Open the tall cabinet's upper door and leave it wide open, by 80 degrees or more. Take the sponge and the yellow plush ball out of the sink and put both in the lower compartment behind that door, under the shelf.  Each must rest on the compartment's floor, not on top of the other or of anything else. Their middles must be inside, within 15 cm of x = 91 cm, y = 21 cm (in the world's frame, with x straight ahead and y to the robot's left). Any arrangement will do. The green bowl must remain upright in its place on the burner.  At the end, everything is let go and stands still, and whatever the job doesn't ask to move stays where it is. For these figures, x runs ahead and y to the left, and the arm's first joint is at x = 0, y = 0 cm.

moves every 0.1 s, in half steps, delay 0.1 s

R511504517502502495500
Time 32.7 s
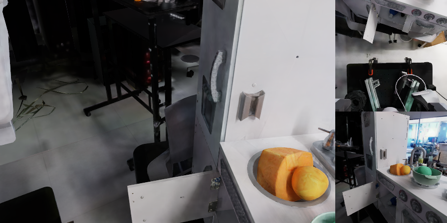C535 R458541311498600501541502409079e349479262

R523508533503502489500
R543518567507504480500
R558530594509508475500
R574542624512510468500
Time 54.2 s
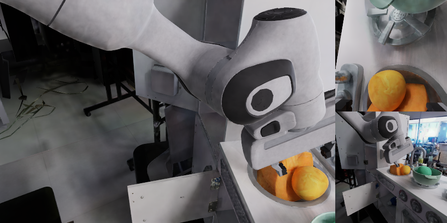C535 R564600348534594497407533484076e442510316

R534554509509496495500
R533544514506496494500e525550509
R534536516503498494500e522548511
R533534514503498494500
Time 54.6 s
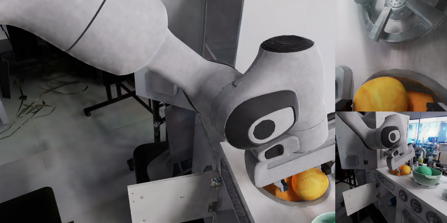C535 R566606347533594500407533484076e445514315

R529524512501498493500
R525518509501498493500
R522510506501498493500
R519506506502498495500
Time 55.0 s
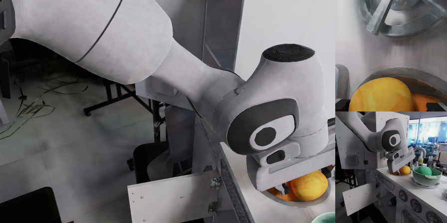C535 R567609348534594500407533483076e446517316

R519506506502498495495
R517506507502498495495
R515506506502500495493
R509508504501500497493
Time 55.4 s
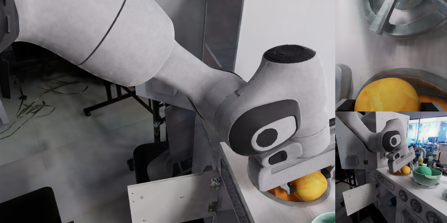C535 R569609348535594501408535483068e447519316

R506504503501500497493
R503500501502500499493
R500498500500500500493
R497498499500500500495
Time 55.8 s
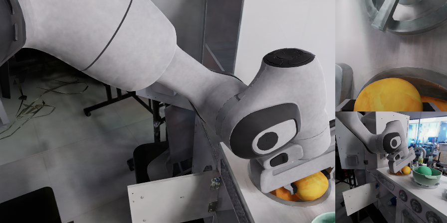C535 R570610349536593501408536483057e447520316

R497498499500500500493
R497498499500500500495
R497498499500500500495
R497498499500500500506
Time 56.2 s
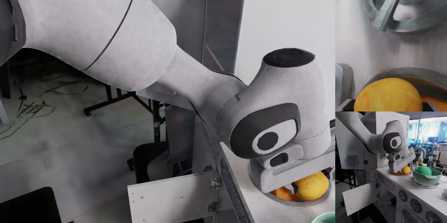C535 R570610349536593501408536483056e447519316

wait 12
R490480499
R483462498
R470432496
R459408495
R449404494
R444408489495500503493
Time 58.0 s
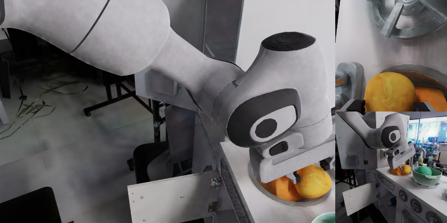C535 R567599349538592504409538484045e444512315

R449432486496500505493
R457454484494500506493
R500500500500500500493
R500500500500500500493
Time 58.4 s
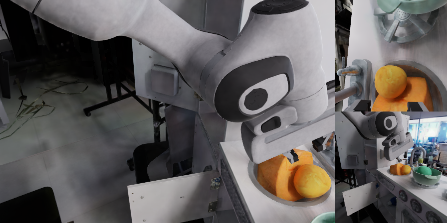C535 R563591349538592504409538484035e439504314

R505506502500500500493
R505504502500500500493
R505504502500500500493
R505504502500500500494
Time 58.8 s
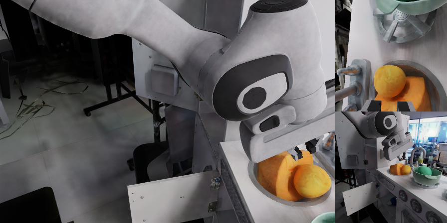C535 R562591349538593505409538484005e439504314

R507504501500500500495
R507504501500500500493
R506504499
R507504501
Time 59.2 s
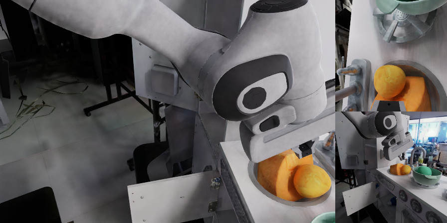C535 R562591349538593505409538484009e439504314

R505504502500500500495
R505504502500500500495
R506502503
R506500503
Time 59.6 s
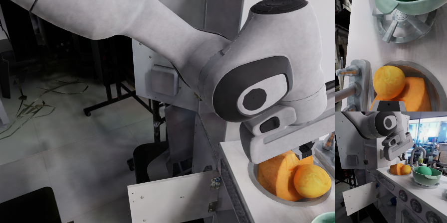C535 R562591349537593504409538484000e439504314

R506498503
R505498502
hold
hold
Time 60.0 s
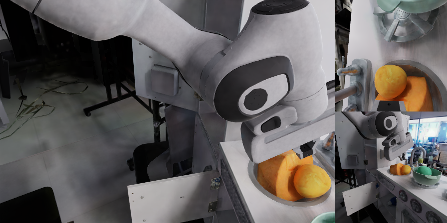C535 R563591350538592505409538484000e439504314

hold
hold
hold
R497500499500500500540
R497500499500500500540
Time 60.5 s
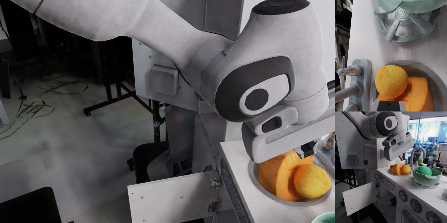C535 R563591350538592505409538484011e439505314

R497500499500500500540
R497500499500500500540
R497500499500500500532
R497500499500500500518
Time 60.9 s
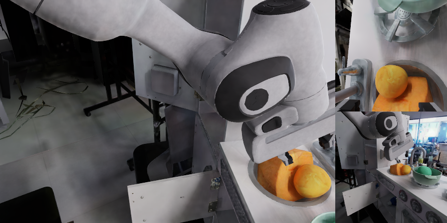C535 R563591350538592505409538484077e439505314

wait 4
R506518499495498498500
R514536497490494499500
R524560498485492497500
R537574501481490494500
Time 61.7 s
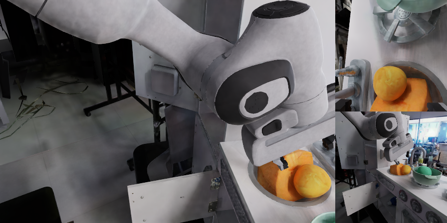C535 R563593349537593504409537482078e440506314

R541572505483492493500
R544562506485492492500
R542550507489494492500
R540542506492496493500
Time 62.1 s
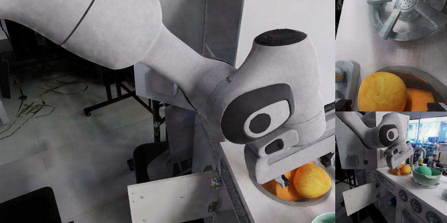C535 R566604349537593499409535477078e444513317

R539534504493498492500
R535530502496498493500
R530520502496498493500
R524512503499498494500
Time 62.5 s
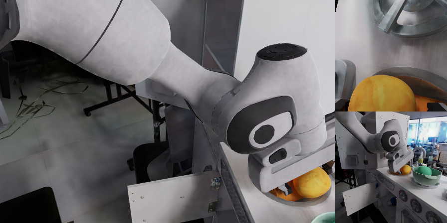C535 R569610349537593498410536475078e446519318

R520504503499498494500
R517500502
R515500503499498494495
R514500504498498496495
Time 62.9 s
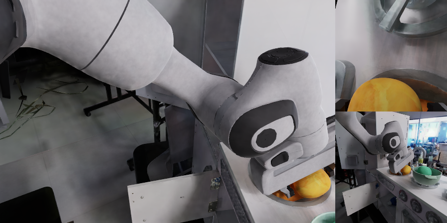C535 R570610349538592498410536475077e447521318

R511502503498500496493
R508504502499500498493
R504504503501502497493
R501502502502502499493
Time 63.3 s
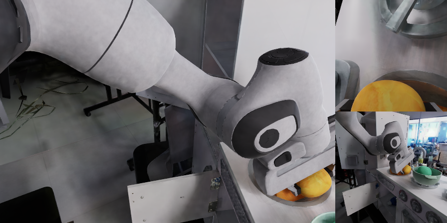C535 R572610349540592497411537473059e447522318

R500500500502502499493
R500500500500502500495
R499498498500502500493
R497498499500502500495
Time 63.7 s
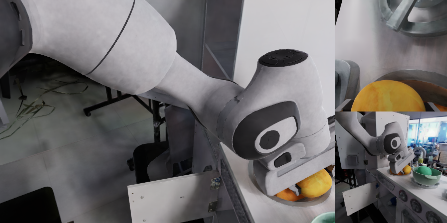C535 R572611349540592497411538474057e448522318

R497500499500500500495
R497500499500500500506
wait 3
R490480499
R482462496
R466432496
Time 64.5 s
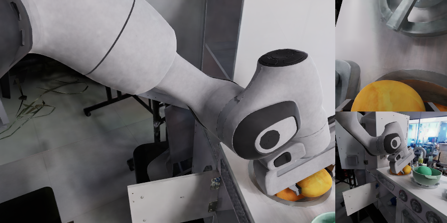C535 R572610349540591498411539475057e447520318

R450404491
R437398489
R431400485
R434424483499502507500
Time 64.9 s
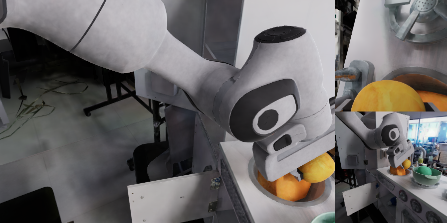C535 R569597350543590498413541474057e443513317

R440448482498502508500
R452472483498502508500
R462488484498502508500
R467494486497502506500
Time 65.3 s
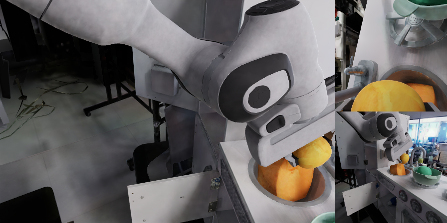C535 R565591349542591499412541474057e439507316

R473496487497502506500
R476494490497502506500
R479492491498502505500
R480492493
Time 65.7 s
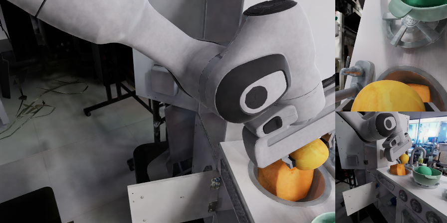C535 R564592349541591498412539474057e438506316

R485492494
R491496496
R496498497
hold
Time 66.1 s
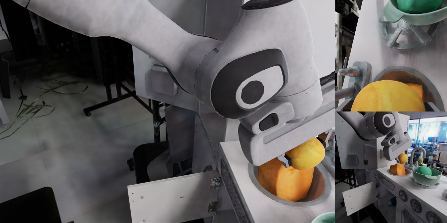C535 R562590348540592497411538475057e437503316

R503504501
R504502503
R504502503
R504502503
R505502502
R505502502
R505502502
R505502502
R481502506496498497500
R458500511495496496500
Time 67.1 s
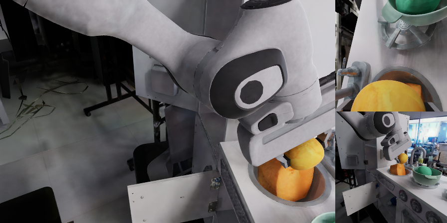C535 R561590348539592497411537475057e436503316

R411500521492492493500
R369496528492490489500
R334492529489488488500
R309488526490486490500
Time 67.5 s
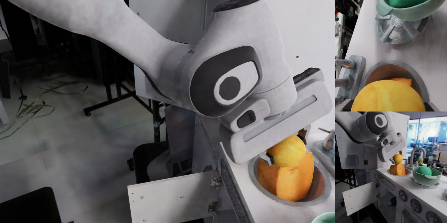C535 R552591352543590493413539469057e430499319

R306492532492486489500e355426522
R312498538493484490500e354442529
R341516563492484489500
R370532588491484487500
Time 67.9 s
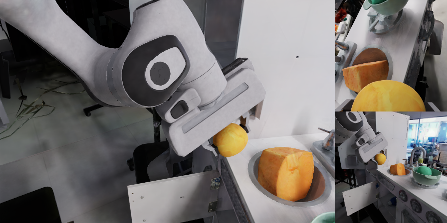C535 R527591359549586489419541459057e412491325

R416550614491486487500
R459562629489486483500
R490570642488486482500e457618619
R507576655485488481500e463642625
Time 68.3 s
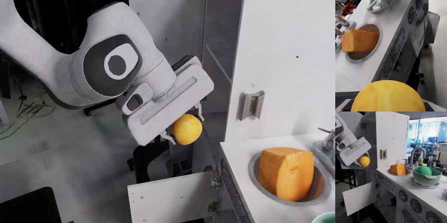C535 R510598378554584489424542450057e398497336

R523580656486488483500
R534580650484488484500
R560576622489490488500e521656580
R584570596491494491500e542650561
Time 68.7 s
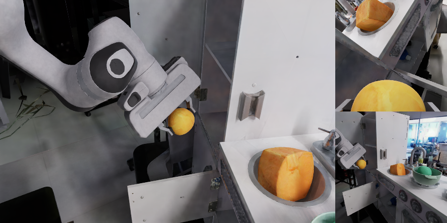C535 R510607396560579487430544444057e395511348

R607562563494496494500
R620556542495496496500
R626550527
R624550524e598616497
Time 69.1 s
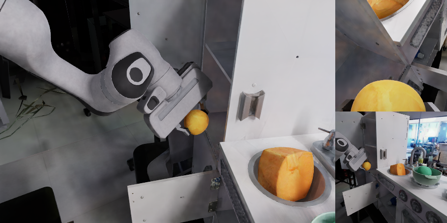C535 R524615404564575485433546442057e403529353

R617548523500496504500e596616489
R609548525500494504500
R589548527499494503500
R571546525499494503500
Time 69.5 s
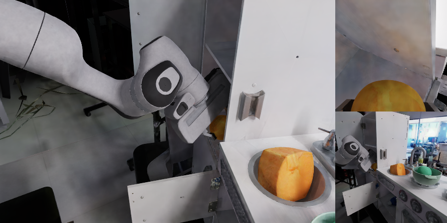C535 R541619404563576485432545443057e415540352

R554544523499494503500
R541542521500494504500
R536538519502494504500
R532536517503496505500e541566475
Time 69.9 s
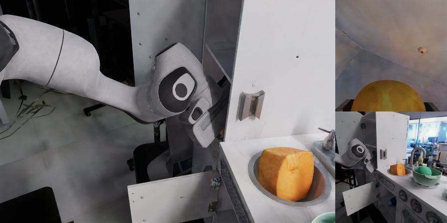C535 R548623405564575484433545441057e423549349

R522530515503496505500e531554481
R514524513502496504500
R505520513500494504500
R501516511500494504500
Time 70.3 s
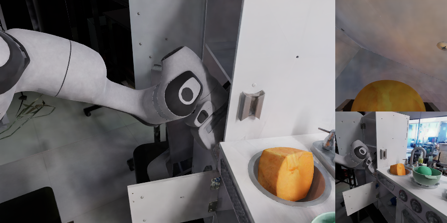C535 R550625405564575485433546442057e426553347

R502514508500496504500
R503512505500496504500
R503512505500496504514
R504510503501498502505
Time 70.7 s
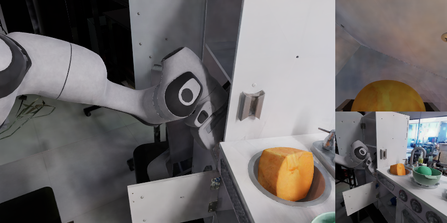C535 R550626406563576486433545441059e426555347

R501506502501498502508
hold
R500500500500500500513
R498498501500500500508
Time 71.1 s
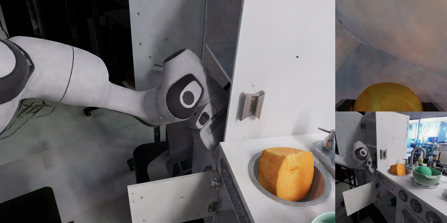C535 R550627406563577486433544440068e427556346

R500498500500502500506
hold
hold
hold
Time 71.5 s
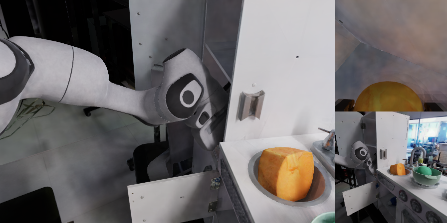C535 R550627407563577486433544440072e427556346

hold
R483482502
R464464506
R433448507
R404436504
R364434496
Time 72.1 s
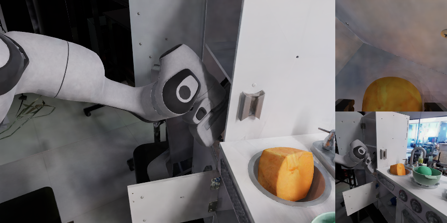C535 R547623409563576486434544440072e423553349

R333438486
R320446470500500504500e313378542
R317452456498498505500e314384526
R346458438491488505500
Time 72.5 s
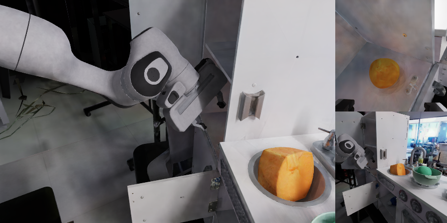C535 R526613412564576486434545440072e403539356

R377460424484478504500
R417460402473462505500
R444458389465450507500
R459456379457440509500
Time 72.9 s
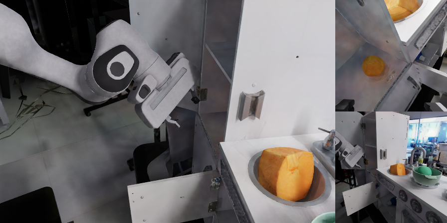C535 R514606404566574487444538427072e387528356

R462456380454434511500
R459456381450430513500
R452456387450428513500
R455460392450428513500
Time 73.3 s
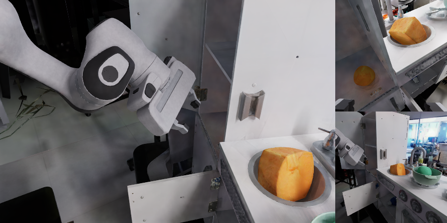C535 R515598388569571489469515406072e387516351

R461464398451426515500
R493476408453428514500
R526486418456428515500
R570496428458430514500
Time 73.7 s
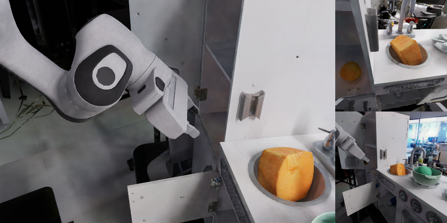C535 R517593376570571491496491400072e390506345

R602502440460430515500
R610502456465434512500
R610498472469438510500
R590494490474446507496
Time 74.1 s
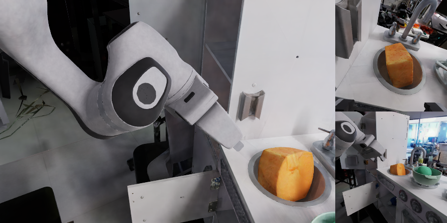C535 R537593362568574495528468410072e411501335

R570494503478452505500
R542496514484462504500
R521500518488472504506
R501502522493480504500
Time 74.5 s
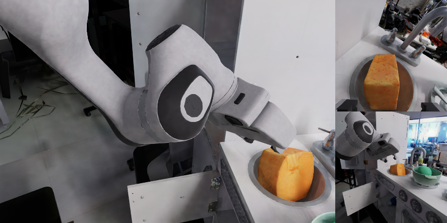C535 R548592358567574498542460418066e423501328

R488504525496486505500
R481504524497488504500
R477506521498490505500
R478506519497490504500
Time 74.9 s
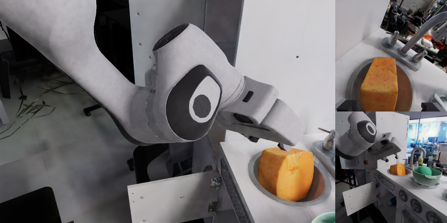C535 R550592359567574500545459420066e425502327

R479504516497492504500
R482502512499494503500
R484498509
R488496502
